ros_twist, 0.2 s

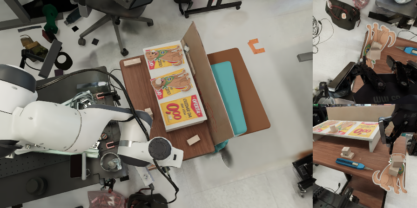R 496 -238 93, 0 1 -100, -31 95 1, 57. Camera 459 -324 1159, 7 30 -95, 98 -21 1

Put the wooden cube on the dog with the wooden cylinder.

twist: {linear: {x: 0.003, y: 0.005, z: -0.071}, angular: {x: 0.00, y: 0.00, z: 0.00}}
gripper: {position: 0.057}
